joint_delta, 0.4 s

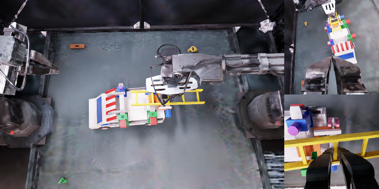R joints -6 9 2 -3 80 83, 36 -73 159, 4 -3 -100, 4 -100 3, 5. L joints 20 -48 24 -12 70 33, 47 233 362, 5 -71 -70, -96 15 -22, 0. Camera -188 29 822, 34 -2 -94, -3 -100 1

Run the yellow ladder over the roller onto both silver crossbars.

R505527463502521493495
